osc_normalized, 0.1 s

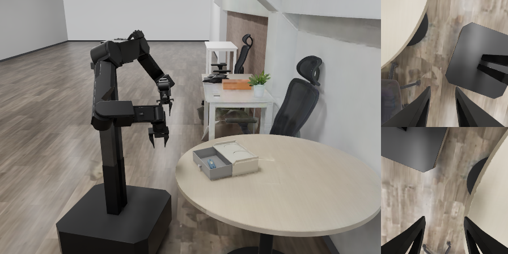R 394 -242 117, -1 11 -99, 93 37 3, 51. L 336 74 180, 16 -28 -95, -95 -31 -7, 34. Base. Camera 916 -1753 799, -22 91 -34, 97 23 0

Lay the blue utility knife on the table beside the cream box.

[0.000, 0.000, 0.000, 0.000, 0.000, 0.000, -0.05, 0.000, 0.000, 0.000, 0.000, 0.000, 0.000, 0.31, 0.032, -0.001, 0.004]
